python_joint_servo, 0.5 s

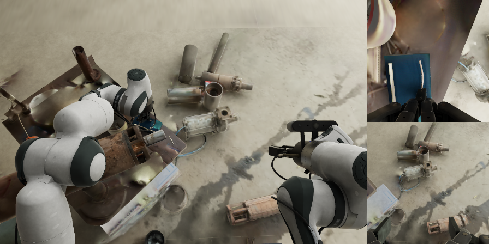R joints -2 -64 -10 -163 -6 127 -6, 348 -364 390, 47 1 -88, -2 -100 -2, 89. L joints -2 43 -15 -96 14 137 -87, 652 132 41, -1 0 -100, 89 -45 -1, 3. Camera 71 -13 1158, 44 -3 -90, -3 -100 1
right.servo_j([-0.030, -1.113, -0.182, -2.852, -0.100, 2.223, -0.097])
right.gripper.move(0.089)
left.servo_j([-0.032, 0.747, -0.258, -1.680, 0.250, 2.389, -1.521])
left.gripper.move(0.003)

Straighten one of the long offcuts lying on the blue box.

left.servo_j([-0.034, 0.764, -0.257, -1.667, 0.252, 2.391, -1.521])
left.gripper.move(0.018)
